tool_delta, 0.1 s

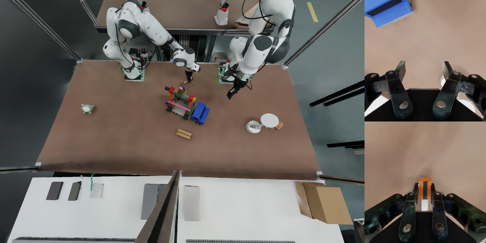R 73 1011 790, 4 100 0, 43 -2 -90, 22. L 347 688 418, 5 100 -9, 74 2 67, 61. Camera 1053, 0 95 31, 100 0 0

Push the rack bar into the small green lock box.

R492510445502500490478 L512487502501506481501
